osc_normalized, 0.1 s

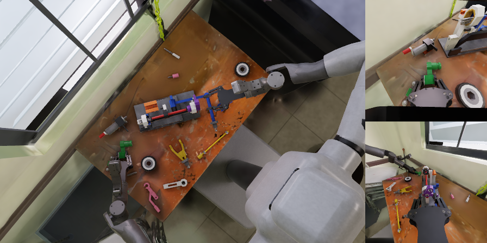R 375 -106 163, 56 78 -28, 81 -58 -1, 39. L 523 270 15, 56 -59 -57, -71 -70 3, 30. Camera 368 78 1330, 3 -6 -100, -78 -62 1

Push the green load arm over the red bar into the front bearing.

[0.000, 0.000, 0.000, 0.000, 0.000, 0.000, -0.09, 0.003, -0.001, 0.001, 0.000, 0.000, 0.000, 1.00]
